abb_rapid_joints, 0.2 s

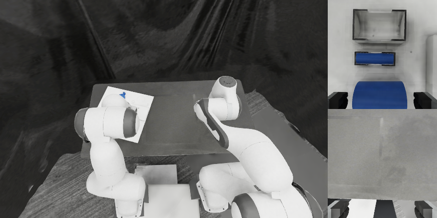R joints 1 -39 0 -158 1 120 46, 334 -243 317, 2 1 -100, -1 -100 -1, 78. L joints -12 18 7 -152 -14 170 -18, 407 236 40, 0 0 -100, 95 -31 0, 77. Camera -95 38 1197, 47 -3 -88, -7 -100 -1
T_ROB_R: MoveAbsJ [0.7,-38.6,0.2,-157.6,1.0,119.9,45.9], vmax, fine, tool0;
T_ROB_R: g_MoveTo 78.0;
T_ROB_L: MoveAbsJ [-11.9,18.5,7.3,-152.3,-14.2,170.0,-18.1], vmax, fine, tool0;
T_ROB_L: g_MoveTo 77.0;

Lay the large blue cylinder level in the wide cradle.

T_ROB_L: MoveAbsJ [-11.9,18.5,7.3,-152.3,-14.3,170.0,-18.1], vmax, fine, tool0;
T_ROB_L: g_MoveTo 34.8;
